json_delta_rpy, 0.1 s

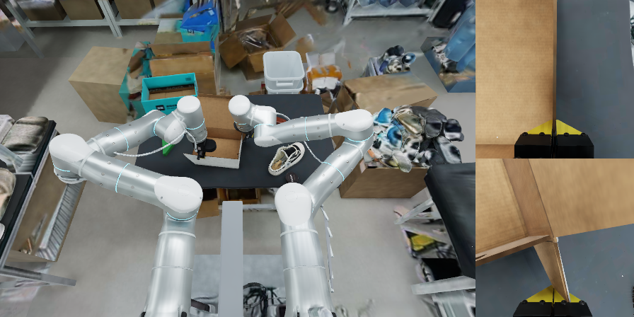R 791 -72 71, 31 -15 -94, 84 -42 34, 0. L 632 205 87, 0 0 -100, -99 13 0, 2. Camera -117 -18 1266, 53 2 -85, 0 -100 -2

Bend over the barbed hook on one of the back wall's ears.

{"right": {"position": {"x": 1.4, "y": -1.7, "z": 0.4}, "rotation": {"roll": 0.0, "pitch": 0.0, "yaw": 3.2}}, "left": {"grip": 0.00}}
